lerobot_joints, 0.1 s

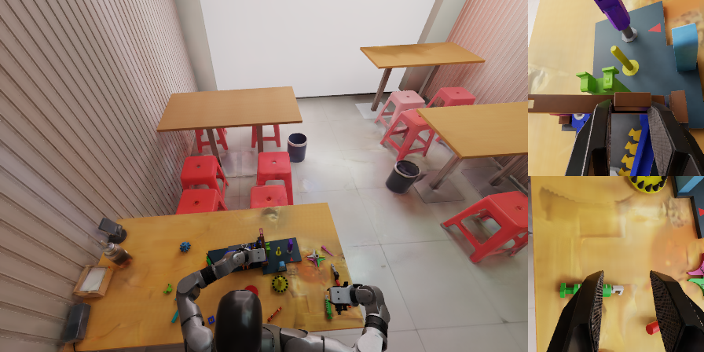R joints 56 -87 -37 16 46 -46 76, 148 -302 132, 24 58 -77, 97 -8 24, 31. L joints -80 40 -66 -2 -36 37 -24, 340 -58 113, 36 -67 -65, -91 -8 -42, 23. Camera -74 -67 1085, 67 -2 -74, -6 -100 -3
{"right_j1.pos": 56.4, "right_j2.pos": -87.3, "right_j3.pos": -37.3, "right_j4.pos": 15.9, "right_j5.pos": 46.0, "right_j6.pos": -45.5, "right_j7.pos": 76.5, "right_grip.pos": 38, "left_j1.pos": -79.5, "left_j2.pos": 39.9, "left_j3.pos": -66.2, "left_j4.pos": -1.7, "left_j5.pos": -36.5, "left_j6.pos": 36.5, "left_j7.pos": -24.3, "left_grip.pos": 29}

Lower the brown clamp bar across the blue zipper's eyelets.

{"right_j1.pos": 56.4, "right_j2.pos": -87.3, "right_j3.pos": -37.3, "right_j4.pos": 15.9, "right_j5.pos": 46.0, "right_j6.pos": -45.5, "right_j7.pos": 76.5, "right_grip.pos": 39, "left_j1.pos": -78.0, "left_j2.pos": 40.1, "left_j3.pos": -66.4, "left_j4.pos": -1.8, "left_j5.pos": -36.0, "left_j6.pos": 35.3, "left_j7.pos": -23.5, "left_grip.pos": 13}
